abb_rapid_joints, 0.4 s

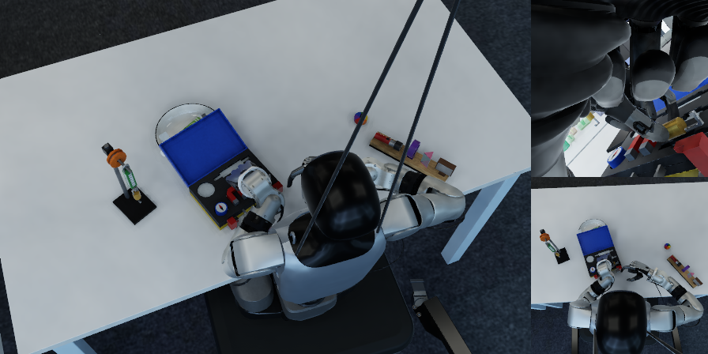R joints -10 -58 44 -15 1 -26 8, 196 -20 118, -54 80 -27, 71 60 35, 42, tips -38 68 132, -37 123 131, -32 75 77, -47 78 73, -57 80 60. L joints -15 7 -41 -14 98 70 -80, 280 53 52, 0 -54 -84, 90 36 -23, 15, tips 14 81 129, 12 110 128, 14 82 77, 29 84 75, 42 84 66. Camera -418 243 1305, 49 -14 -86, -28 -96 0
T_ROB_R: MoveAbsJ [-10.0,-58.4,43.9,-14.7,0.7,-25.7,7.9], vmax, fine, tool0;
T_ROB_R: g_MoveTo 41.7;
T_ROB_R: Set_thumb [-38.3,67.7,131.9];
T_ROB_R: Set_index [-36.8,122.8,130.5];
T_ROB_R: Set_middle [-32.5,75.1,77.3];
T_ROB_R: Set_ring [-47.2,77.9,73.0];
T_ROB_R: Set_little [-56.9,80.5,59.7];
T_ROB_L: MoveAbsJ [-14.8,6.7,-41.0,-13.7,98.1,69.9,-79.8], vmax, fine, tool0;
T_ROB_L: g_MoveTo 15.1;
T_ROB_L: Set_thumb [14.4,81.4,129.2];
T_ROB_L: Set_index [12.0,110.1,128.1];
T_ROB_L: Set_middle [13.9,81.8,76.6];
T_ROB_L: Set_ring [29.1,83.9,74.7];
T_ROB_L: Set_little [42.4,84.4,66.2];

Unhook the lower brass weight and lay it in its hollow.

T_ROB_R: g_MoveTo 45.1;
T_ROB_R: Set_thumb [-38.4,68.1,131.7];
T_ROB_R: Set_index [-36.9,122.0,130.4];
T_ROB_L: MoveAbsJ [-14.4,6.7,-41.7,-13.4,98.1,69.6,-79.7], vmax, fine, tool0;
T_ROB_L: g_MoveTo 0.0;
T_ROB_L: Set_thumb [14.4,81.2,129.3];
T_ROB_L: Set_index [12.0,109.9,128.0];
